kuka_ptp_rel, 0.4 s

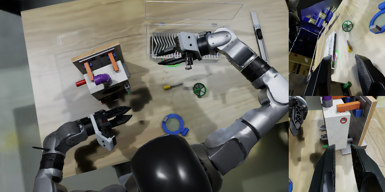R joints -35 -83 26 -2 68 9 59, 284 -128 180, 27 90 -35, 96 -29 -2, 18. L joints -45 62 -57 9 -3 -63 -24, 198 20 110, -10 -97 -20, -51 22 -83, 29. Camera 100 19 931, 15 -8 -99, -46 -89 0

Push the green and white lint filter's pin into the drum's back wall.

R: PTP_REL {A1 0.05, A2 -0.06, A3 -0.02, A4 -0.07, A5 0.04, A6 -0.05, A7 0.00}
R: GRIP(18.5)
L: PTP_REL {A1 0.20, A2 -1.82, A3 -4.25, A4 -4.80, A5 -8.60, A6 7.99, A7 -3.73}
L: GRIP(28.0)
